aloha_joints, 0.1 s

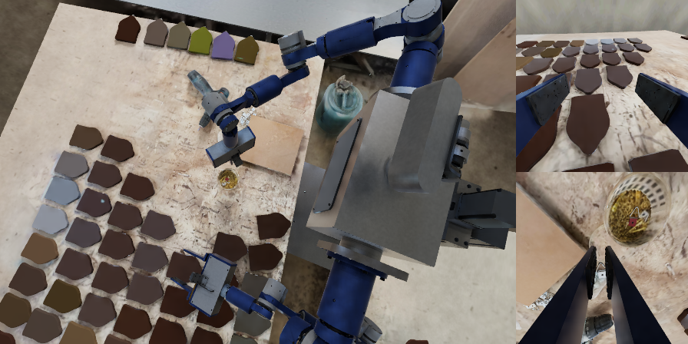R joints -36 102 34 -65 39 100 -84, 383 0 71, 4 8 -100, 59 80 9, 10. L joints -44 -89 108 -144 32 33 -21, 390 393 117, 92 -1 -38, -1 -100 0, 86. Camera 210 184 1001, 7 -19 -98, -93 -37 0
[-0.773, -1.550, 1.888, -2.506, 0.552, 0.584, -0.371, 1.00, -0.626, 1.781, 0.589, -1.135, 0.685, 1.741, -1.475, 0.11]

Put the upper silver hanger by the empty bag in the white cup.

[-0.773, -1.550, 1.888, -2.506, 0.552, 0.584, -0.371, 1.00, -0.619, 1.926, 0.577, -1.015, 0.620, 1.683, -1.462, 0.09]
